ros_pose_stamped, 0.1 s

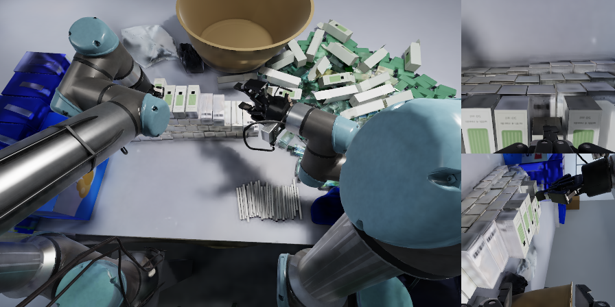R 499 -6 238, 59 76 -27, 17 20 96, 67. L 523 278 176, 26 1 -96, -2 100 0, 0. Camera 76 1 750, 42 3 -91, 3 -100 -2
right_pose: {position: {x: 0.4995, y: -0.0061, z: 0.2384}, orientation: {x: 0.260, y: 0.752, z: 0.575, w: 0.193}}
right_gripper: {position: 0.0673}
left_pose: {position: {x: 0.5230, y: 0.2782, z: 0.1756}, orientation: {x: -0.011, y: 0.991, z: 0.003, w: 0.133}}
left_gripper: {position: 0.0000}

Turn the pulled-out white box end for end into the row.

right_pose: {position: {x: 0.4996, y: -0.0061, z: 0.2384}, orientation: {x: 0.261, y: 0.752, z: 0.575, w: 0.192}}
right_gripper: {position: 0.0679}
left_pose: {position: {x: 0.5812, y: 0.2806, z: 0.2258}, orientation: {x: -0.011, y: 0.991, z: 0.003, w: 0.133}}
left_gripper: {position: 0.0402}
